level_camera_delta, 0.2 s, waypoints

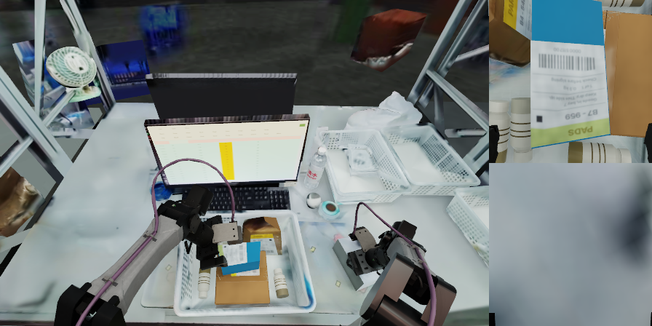R 382 822 318, -11 95 29, 96 3 27, 66. L -64 704 309, 46 89 4, 12 -1 -99, 90. Camera 880, 0 73 68, 100 0 0

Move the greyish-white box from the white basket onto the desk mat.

R507501504504501498494 L500500500
